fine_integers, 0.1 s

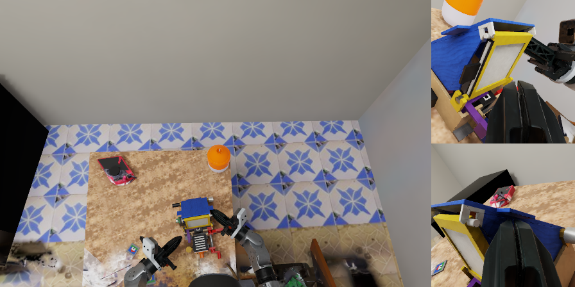R 312 -1 121, 64 77 5, 69 -54 -49, 0. L 224 112 142, 68 -72 -15, -57 -65 51, 0. Camera 73 13 1146, 44 -3 -90, -3 -100 2
31238,-128,12122,-16691,-3086,-13635,0,22418,11246,14163,18945,-2564,12838,0

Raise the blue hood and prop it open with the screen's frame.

30749,-79,11668,-16671,-3076,-13560,0,22406,11252,14170,18944,-2568,12842,0
